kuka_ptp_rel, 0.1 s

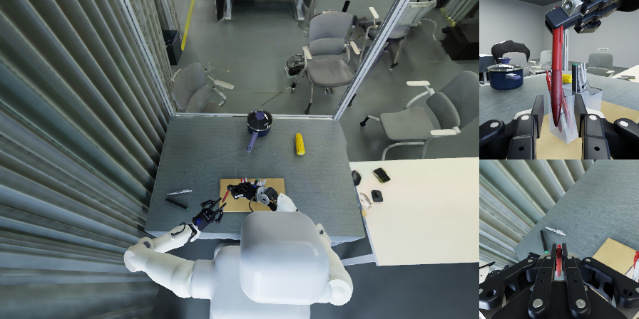R joints -30 -6 47 -98 33 12 49, 389 120 236, 34 82 -46, 67 -55 -50, 10. L joints -18 47 -77 -88 -43 4 48, 343 163 151, 70 -71 9, -71 -71 0, 33. Camera 2 47 1259, 47 3 -88, 3 -100 -2

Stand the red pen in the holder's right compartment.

R: GRIP(0.0)
L: PTP_REL {A1 0.00, A2 0.01, A3 -0.01, A4 0.06, A5 0.01, A6 -0.07, A7 0.06}
L: GRIP(34.4)
